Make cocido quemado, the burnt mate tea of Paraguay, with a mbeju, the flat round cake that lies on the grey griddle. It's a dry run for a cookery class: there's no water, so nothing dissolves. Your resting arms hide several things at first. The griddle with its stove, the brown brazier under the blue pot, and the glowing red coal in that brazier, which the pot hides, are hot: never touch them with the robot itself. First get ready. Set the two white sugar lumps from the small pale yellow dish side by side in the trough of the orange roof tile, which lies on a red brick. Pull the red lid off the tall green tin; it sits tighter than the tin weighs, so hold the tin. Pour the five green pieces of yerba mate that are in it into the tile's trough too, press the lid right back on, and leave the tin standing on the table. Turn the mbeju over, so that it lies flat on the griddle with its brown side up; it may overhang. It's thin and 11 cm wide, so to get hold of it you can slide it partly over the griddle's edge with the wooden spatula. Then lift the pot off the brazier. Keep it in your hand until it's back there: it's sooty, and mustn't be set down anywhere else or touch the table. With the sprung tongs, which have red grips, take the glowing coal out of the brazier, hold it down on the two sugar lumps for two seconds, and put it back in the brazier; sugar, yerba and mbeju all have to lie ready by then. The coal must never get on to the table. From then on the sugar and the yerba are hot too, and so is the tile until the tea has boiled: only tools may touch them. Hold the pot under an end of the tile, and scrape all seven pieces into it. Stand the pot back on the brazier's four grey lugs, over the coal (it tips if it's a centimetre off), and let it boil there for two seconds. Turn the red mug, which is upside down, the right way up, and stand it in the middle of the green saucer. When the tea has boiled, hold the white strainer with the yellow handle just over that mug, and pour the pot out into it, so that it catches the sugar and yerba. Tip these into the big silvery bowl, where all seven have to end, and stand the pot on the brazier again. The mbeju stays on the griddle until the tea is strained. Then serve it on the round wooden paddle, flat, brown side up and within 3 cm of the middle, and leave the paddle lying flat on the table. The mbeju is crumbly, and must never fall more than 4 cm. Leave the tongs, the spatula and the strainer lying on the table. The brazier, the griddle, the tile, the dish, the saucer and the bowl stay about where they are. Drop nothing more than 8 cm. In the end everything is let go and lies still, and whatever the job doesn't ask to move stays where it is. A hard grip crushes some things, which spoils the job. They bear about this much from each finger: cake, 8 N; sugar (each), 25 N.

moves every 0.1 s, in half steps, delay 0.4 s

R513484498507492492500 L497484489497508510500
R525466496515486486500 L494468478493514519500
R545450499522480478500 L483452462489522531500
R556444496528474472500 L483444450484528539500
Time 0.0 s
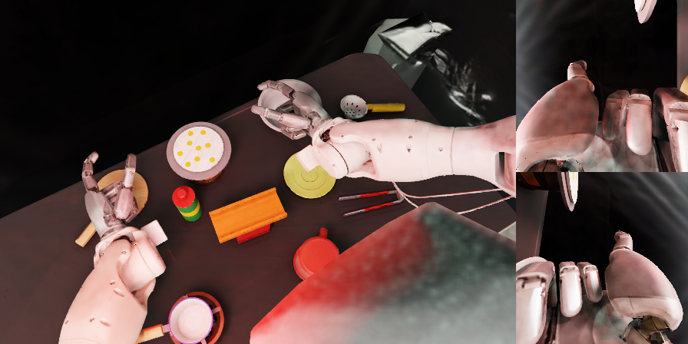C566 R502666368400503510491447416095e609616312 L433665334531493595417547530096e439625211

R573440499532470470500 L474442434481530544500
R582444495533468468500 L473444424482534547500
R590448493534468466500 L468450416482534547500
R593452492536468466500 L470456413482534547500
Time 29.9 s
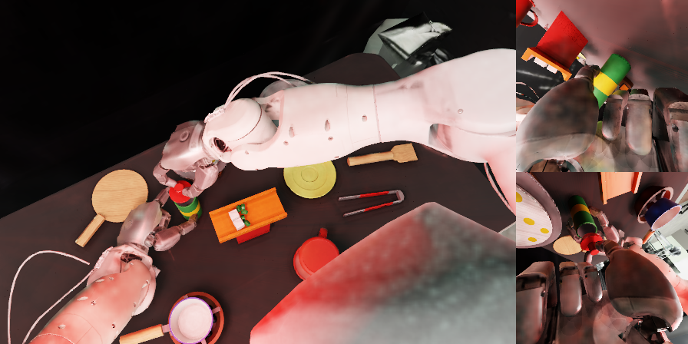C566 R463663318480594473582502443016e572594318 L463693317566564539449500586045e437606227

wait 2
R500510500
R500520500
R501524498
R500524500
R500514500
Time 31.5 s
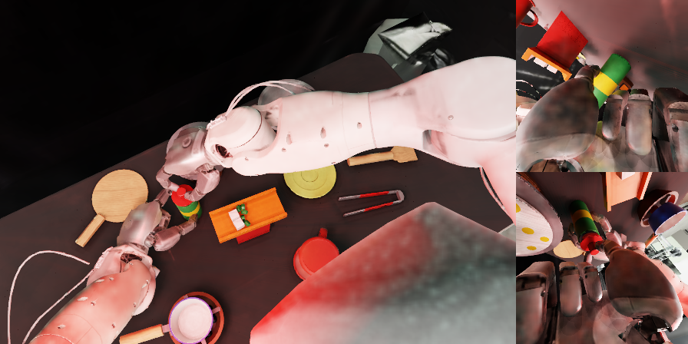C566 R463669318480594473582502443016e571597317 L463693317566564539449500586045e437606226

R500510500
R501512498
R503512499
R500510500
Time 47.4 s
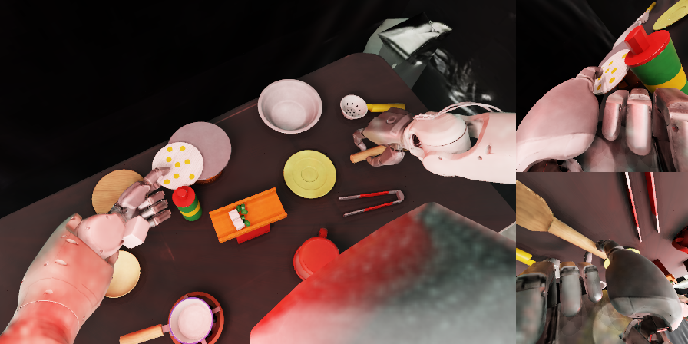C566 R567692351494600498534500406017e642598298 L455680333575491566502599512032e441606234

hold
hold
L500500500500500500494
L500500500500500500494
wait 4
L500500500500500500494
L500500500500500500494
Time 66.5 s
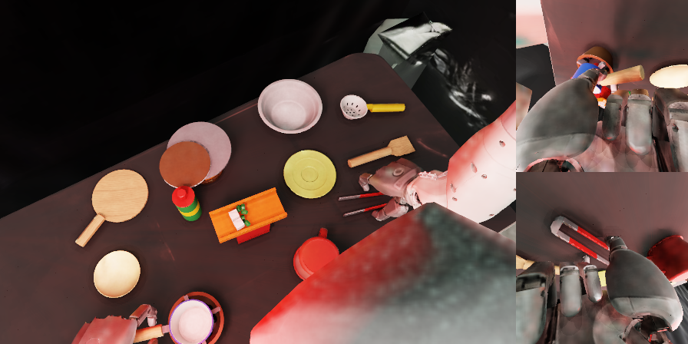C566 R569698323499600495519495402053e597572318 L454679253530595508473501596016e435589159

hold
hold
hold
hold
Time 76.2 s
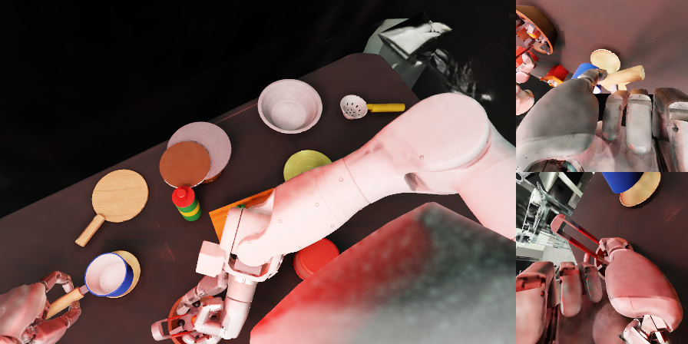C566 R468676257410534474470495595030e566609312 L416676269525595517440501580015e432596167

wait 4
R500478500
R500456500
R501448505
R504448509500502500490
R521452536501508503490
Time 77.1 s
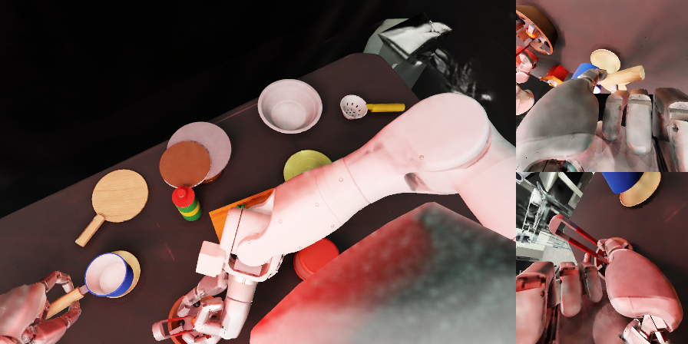C566 R468675257410534474470495595026e566608313 L416676269525595517440501580015e432596167

R537458559501512503490
R543460576502516501490
R545458582502516501490
R543460588499518502490
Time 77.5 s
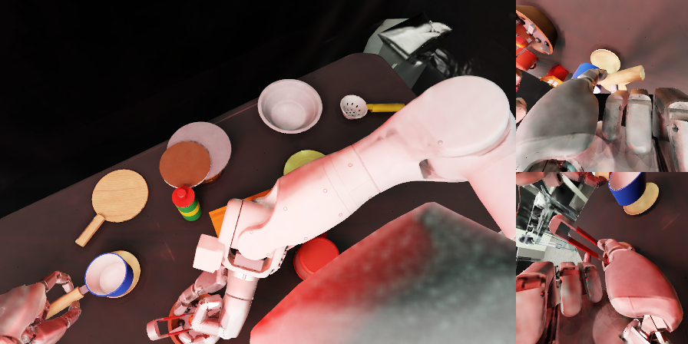C566 R469665258409533475472495596026e570602315 L416676269525595517440501580015e432596167

R542462590499518502490
R539464591500520500490
R536466593500522500490
R530480594500526500490
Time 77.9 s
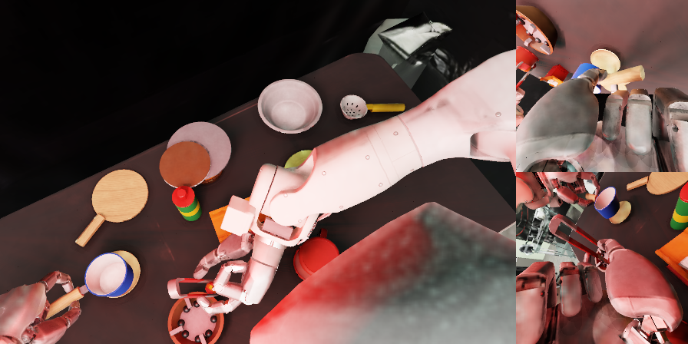C566 R478656274407532485482494598026e585595319 L416676269525595517440501580015e432596167

R523490595498530499490
R509512575499528497490
R497528552499526497490
R496520523499514497490
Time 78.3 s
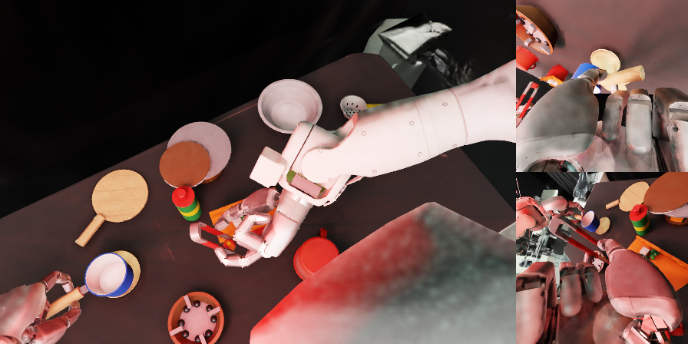C566 R486649293405532499497495600026e599590320 L416676269525595517440501580015e432596167

R500506504
hold
hold
hold
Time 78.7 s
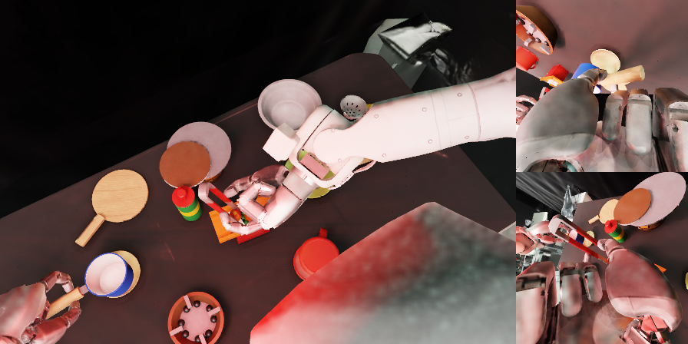C566 R487652306407533517516495599026e604590319 L416676269525595517440501580015e432596167

hold
R499514502
R499528502
R501520498
R501504498
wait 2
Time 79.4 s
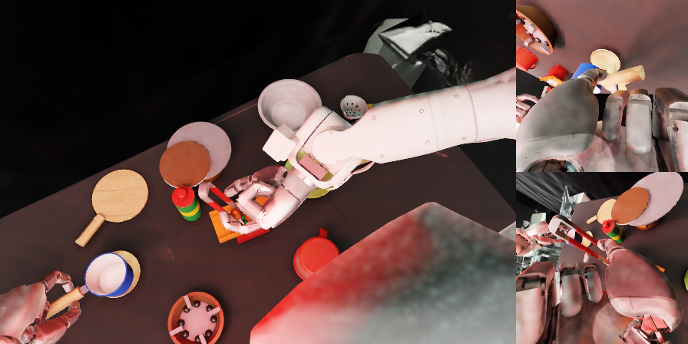C566 R487654307408534518517495598026e603591319 L416676269525595517440501580015e432596167

hold
R500502500
R500506500
R500506500
R498506499
R498506499
R500508500e505518499
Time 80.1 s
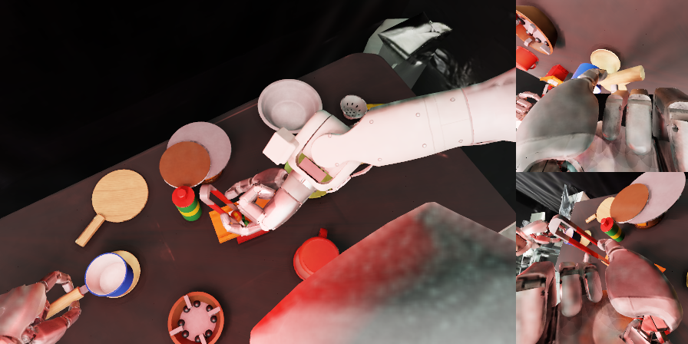C566 R487656307408534517517495598026e603592319 L416676269525595517440501580015e432596167

R500508500e506520497
R502510501
R500506500
R501506498
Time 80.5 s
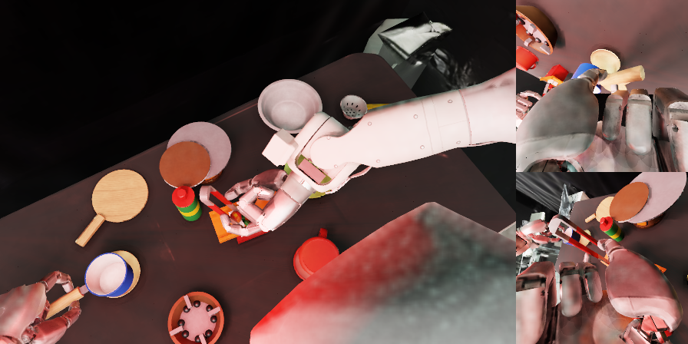C566 R487657307407534517517495598026e602593319 L416676269525595517440501580015e432596167

R500500500
hold
hold
hold
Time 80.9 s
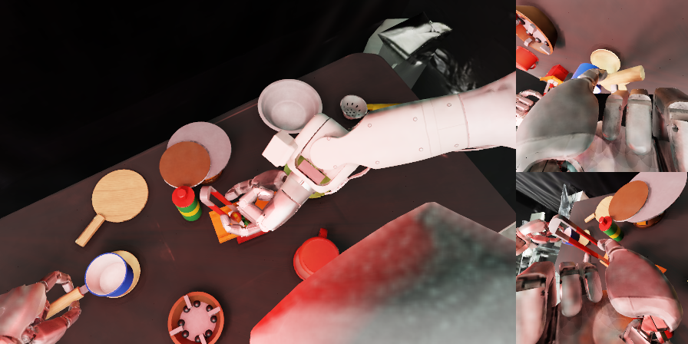C566 R487658307407534517517495598026e603595319 L416676269525595517440501580015e432596167

hold
R500502500
R500504500
hold
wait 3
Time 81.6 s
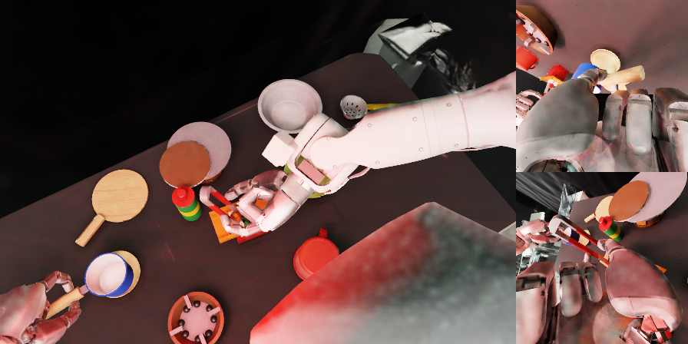C566 R487658307407534517517495598026e603595319 L416676269525595517440501580015e432596167

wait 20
R501482498
R499462497
R493462473504486500490
R488476446507474500490
R476490423507470500490
R469500410505470499490
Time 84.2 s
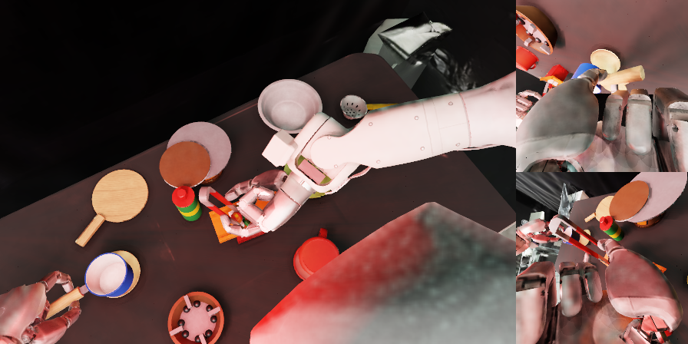C566 R487656307408534517517495599026e603595319 L416676269525595517440501580015e432596167

R468508405503474499490
R465512405502478501490
R463518409500480500490
R462524410498480499490
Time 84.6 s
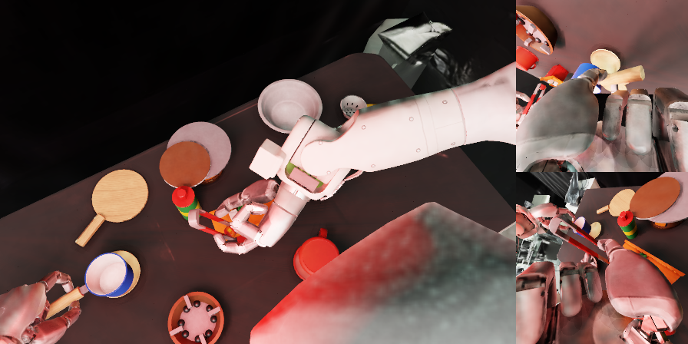C566 R484652294406534502499490600026e598592320 L416676269525595517440501580015e432596167

R461532412496482500490
R460538414493484500490
R466540431493488500490
R473538447493490500490
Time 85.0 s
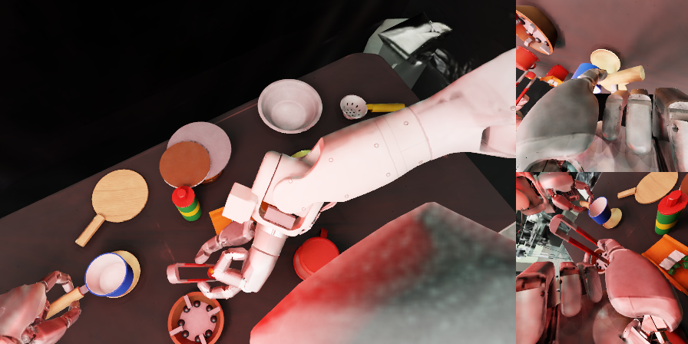C566 R476655275407535487483490598026e584595319 L416676269525595517440501580015e432596167

R485536470495494501490
R495534488
R499532497
R499532497
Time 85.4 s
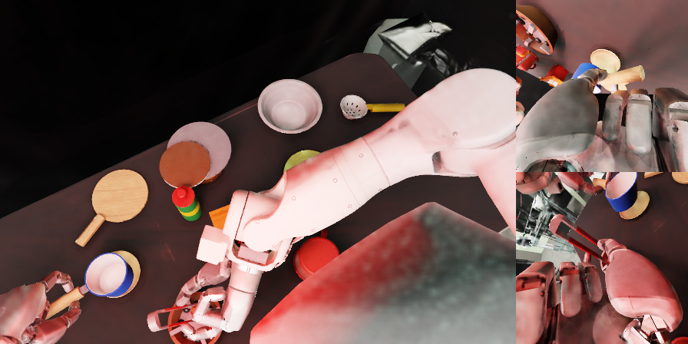C566 R469663260409534476473494596026e571602316 L416676269525595517440501580015e432596167

R498532499
R500532500
R501518498
R499504497
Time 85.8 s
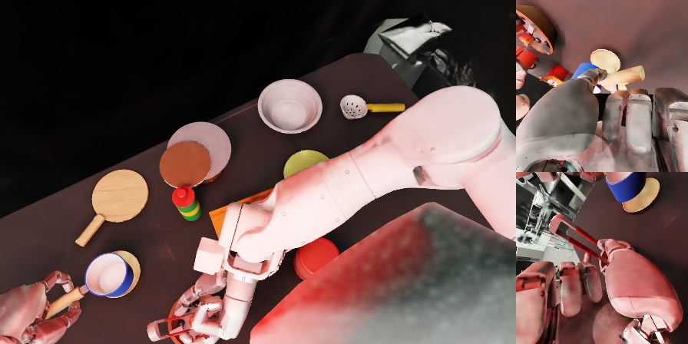C566 R468671257409533474471495596026e568607314 L416676269525595517440501580015e432596167

R498498499500500500514
R499498502500500500512
R500498500500500500511
hold
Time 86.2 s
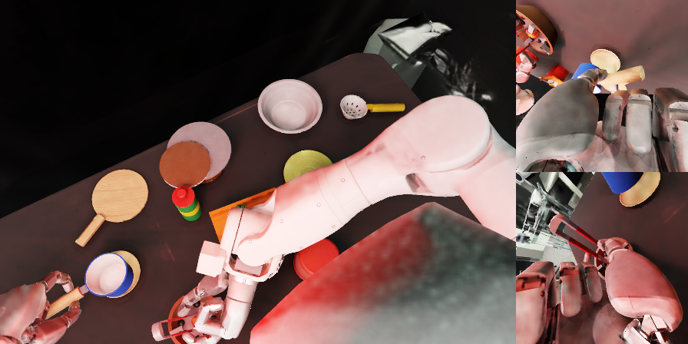C566 R468676257409533474471495595026e567610312 L416676269525595517440501580015e432596167

hold
hold
hold
hold
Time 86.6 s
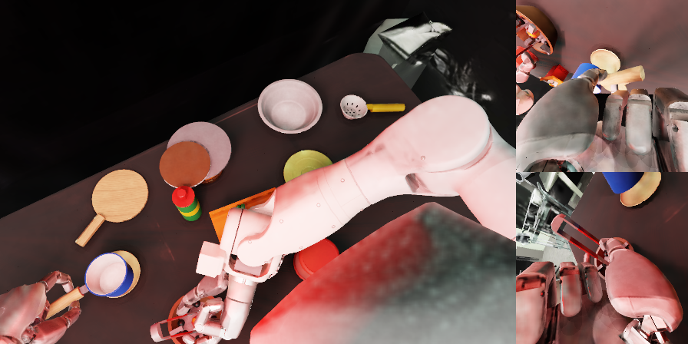C566 R468676257410534474471495595033e567610312 L416676269525595517440501580015e432596167

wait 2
R500480500
R500460500
R499452502502500501493
R501452503502500501493
R508464510510494515495
R514478515519488527500
R522486522529484538500
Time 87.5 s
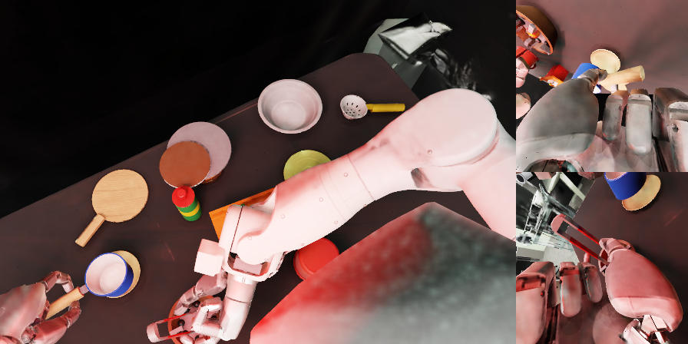C566 R468670257409533474471495595032e568607314 L416676269525595517440501580015e432596167

R526488527536482549500
R536490533542478548500
R541490536545476545500
R546490541547476542500
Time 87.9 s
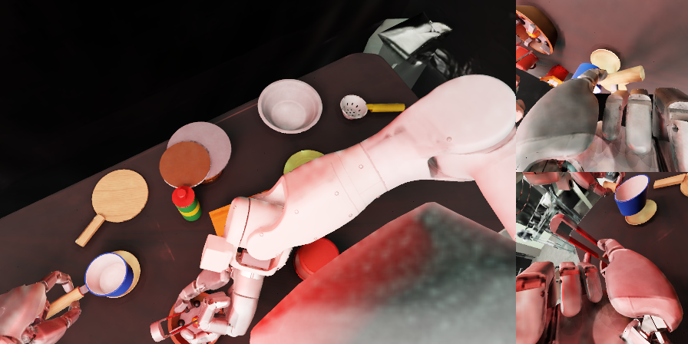C566 R470663259407523471467480592026e572603316 L416676269525595517440501580015e432596167

R550492541549476538500
R557496545553476536500
R562498548556474531500
R564500549556474526500
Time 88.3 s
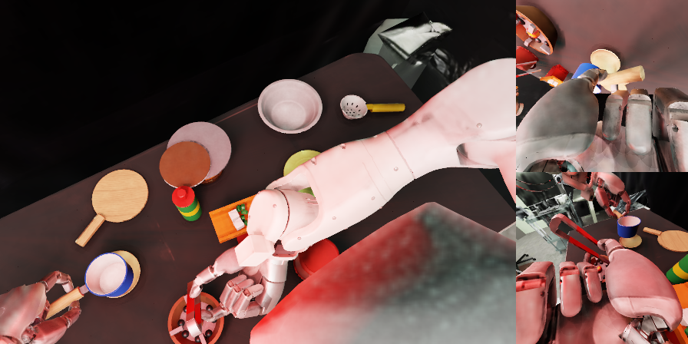C566 R477661266409501459466441573026e581598319 L416676269525595517440501580015e432596167

R566500550557474525500
R569502552560472521500
R572506554562472518500
R575508554561472515500
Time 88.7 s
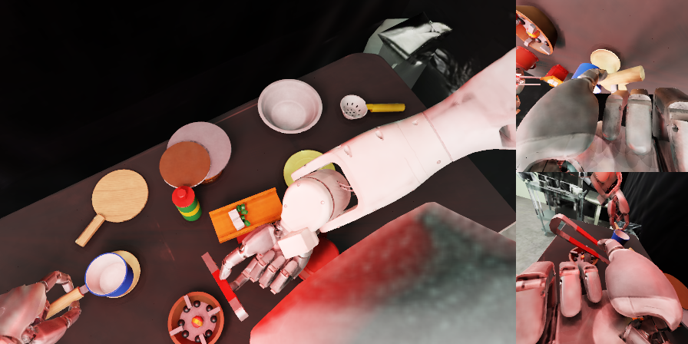C566 R490661275419499441474410536026e591589320 L416676269525595517440501580015e432596167

R573510553560470512500
R573512553559468509500
R576514552559466507500
R574518551558464504500
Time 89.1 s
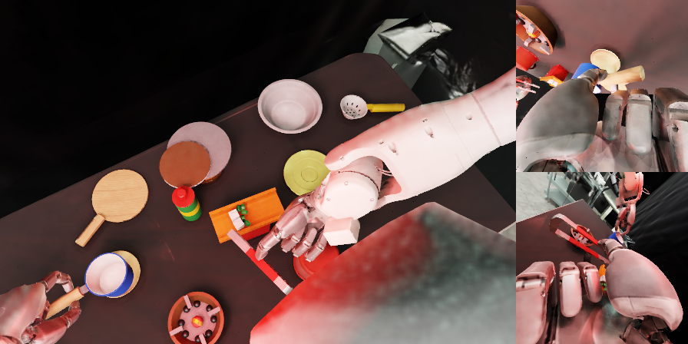C566 R505662286433518428486402488026e602579319 L416676269525595517440501580015e432596167

R573520550556462503500
R572524547556460500500
R571526544554458499500
R568526542551454500500
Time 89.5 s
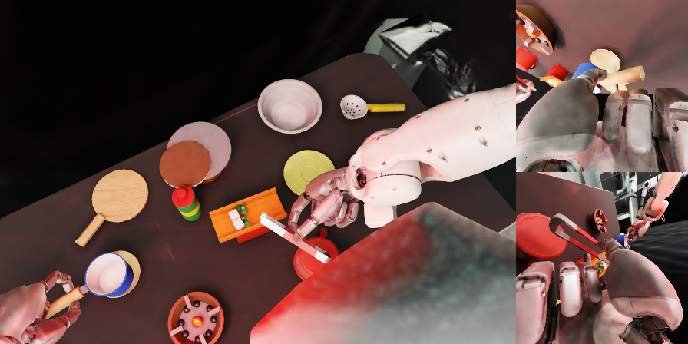C566 R522665297450547428501417445026e612570315 L416676269525595517440501580015e432596167

R566528541549452499500
R564532540548450498500
R564536538546448497500
R561538534541446497500
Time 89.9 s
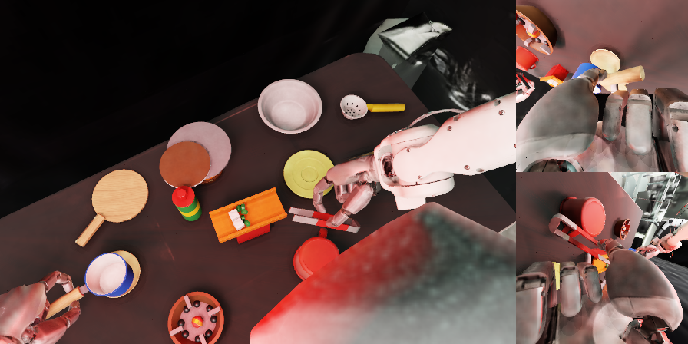C566 R537671306471575440524445420026e616564312 L416676269525595517440501580015e432596167

R560538533539444497500e482502508
R555540528533442499500e480510511
R552544526529440498500
R548542521525442496500
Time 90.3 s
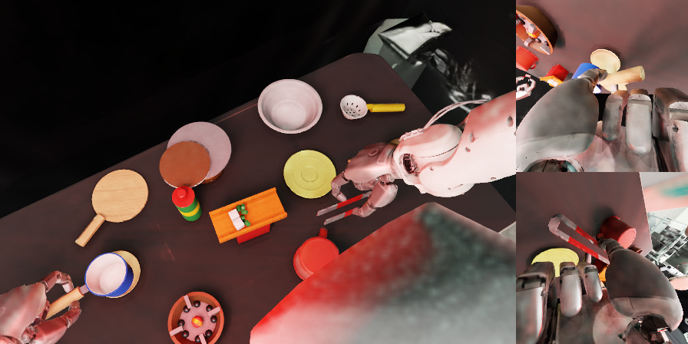C566 R551678315491593463555474421026e613560311 L416676269525595517440501580015e432596167

R543536518523448497500
R529534515517466498500
R517534507510482499500
R506534501503492499500
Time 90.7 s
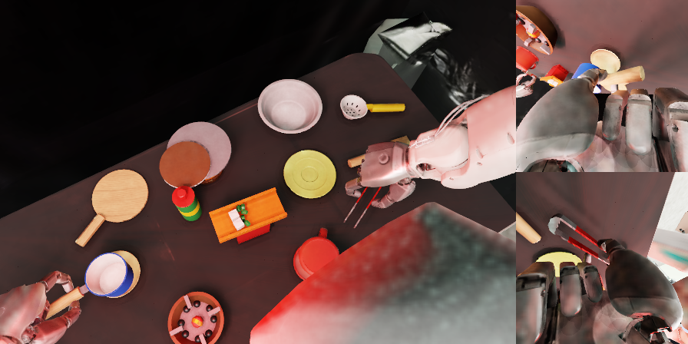C566 R563687321503599486584490447026e608562313 L416676269525595517440501580015e432596167

R501536498
R501522498500498500531
R501506498500498500531e509508501
R500500500500500500516e510502499
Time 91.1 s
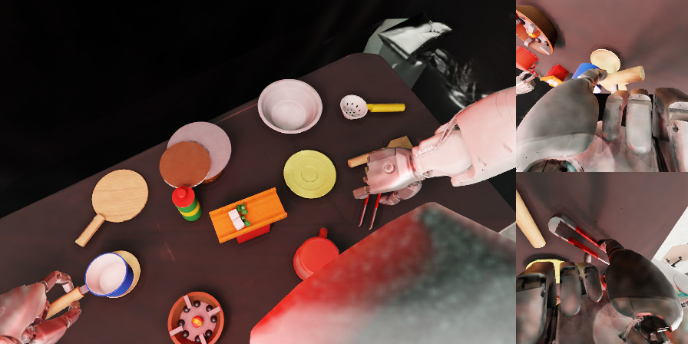C566 R568694324506600498594493466026e604566316 L416676269525595517440501580015e432596167

hold
hold
hold
hold
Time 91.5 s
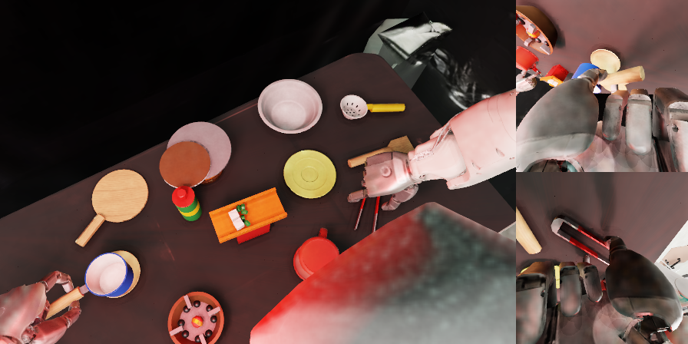C566 R568698324507600498594493467052e604570317 L416676269525595517440501580015e432596167

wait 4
R503476499
R503450499
R498454515501514510500
R494466526502526517500
R491482543497542524500
R487492562495554532500e576540485
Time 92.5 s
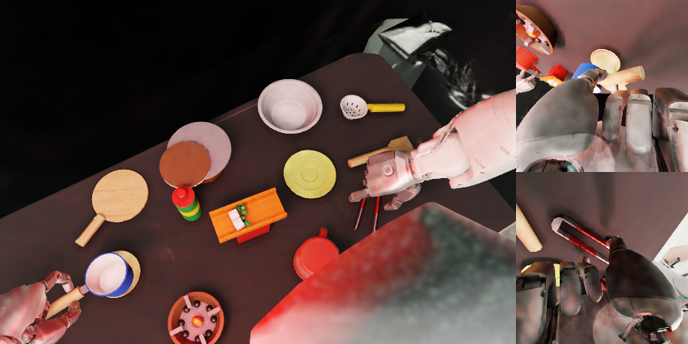C566 R569694323507600498594493467054e606568316 L416676269525595517440501580015e432596167

R490498568491560527493e574546485
R494498573487562522493
R500498567483558509500
R505500559479556499500
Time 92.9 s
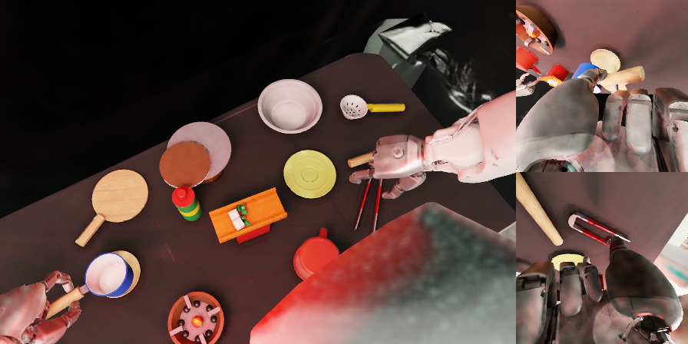C566 R567688331491600497584506445054e614566313 L416676269525595517440501580015e432596167

R504498540485542494500
R508498521488530488500
R504498509493514491500
hold
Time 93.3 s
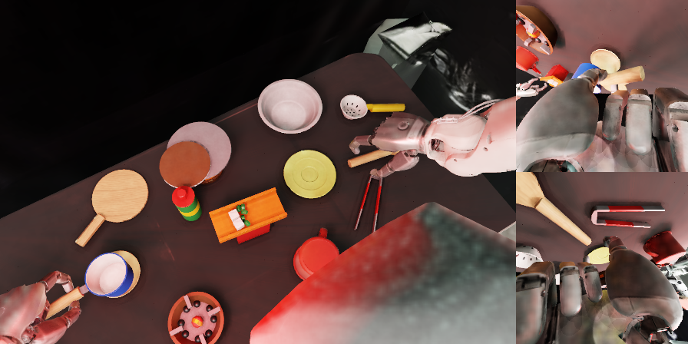C566 R566687346478597495550506414049e624573311 L416676269525595517440501580015e432596167

hold
hold
R500518500
R499534502
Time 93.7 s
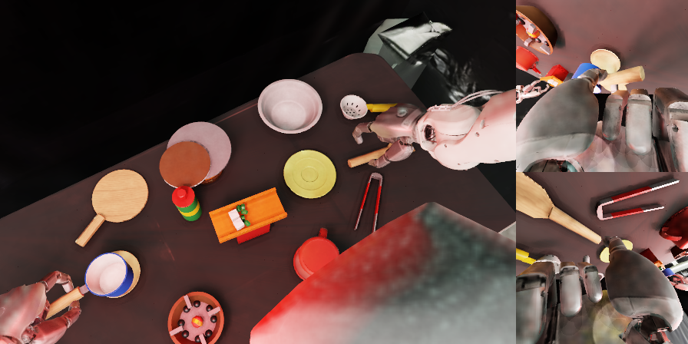C566 R567687350482598491534498406049e623573311 L416676269525595517440501580015e432596167

R500544500
R500546500
R499538497
R499530497
R501516498499500502460
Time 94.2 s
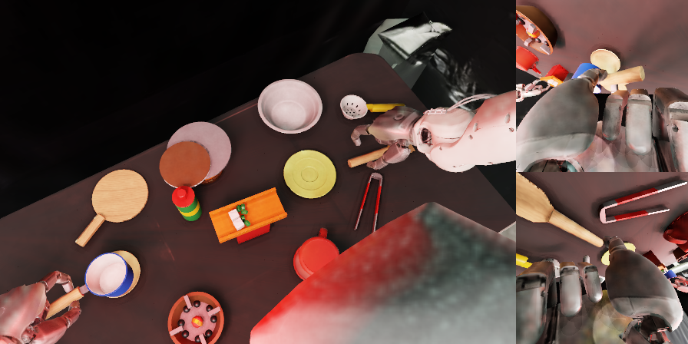C566 R567692351482598492534498406049e621575312 L416676269525595517440501580015e432596167

R499504497499500502460
R500500500500500500480
R500500500500500500486
R500500500500500500486
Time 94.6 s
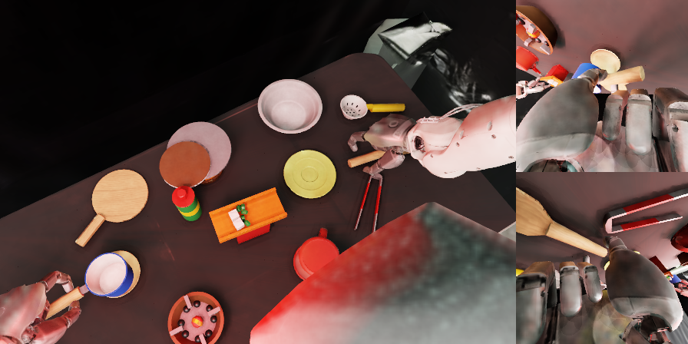C566 R567699350482598491534498406035e618581315 L416676269525595517440501580015e432596167

R500500500500500500486
hold
hold
hold
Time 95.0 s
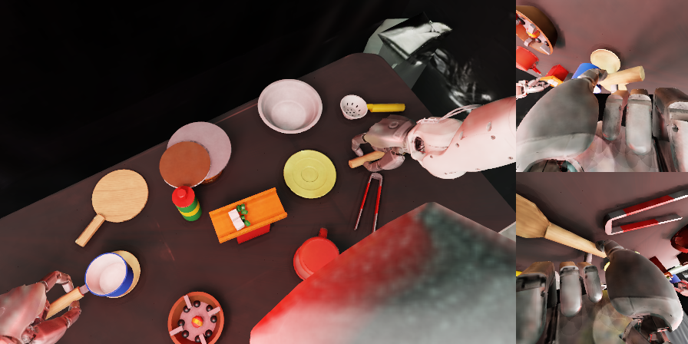C566 R567699350482598491534498406017e619580314 L416676269525595517440501580015e432597167

hold
R500476500 L516494512502504501490
R500450500 L533486526503508502490
R475438495497504517490 L556502542504510505490
R453440486494506534490 L572518552504512505490
R430438473491508546490 L588534556505512503490
R413434463488508556490 L592546557505510503490
R410432456489504554490 L591546551503510502490
R410434452489502549490 L585540545503508502490
